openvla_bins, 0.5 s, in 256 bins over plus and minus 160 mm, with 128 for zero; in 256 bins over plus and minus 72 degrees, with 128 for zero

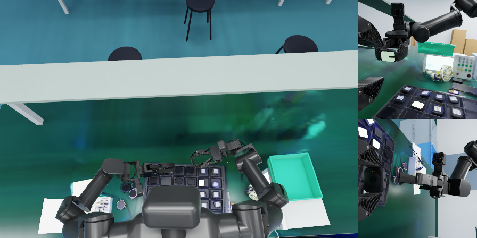R 80 234 1247, -92 35 16, -25 -86 45, 43. L -37 262 1223, 97 -3 23, -18 55 82, 51. Camera 1410, -1 -42 -91

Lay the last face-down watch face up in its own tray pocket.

80 138 98 113 112 149 77 138 123 112 127 144 117 128
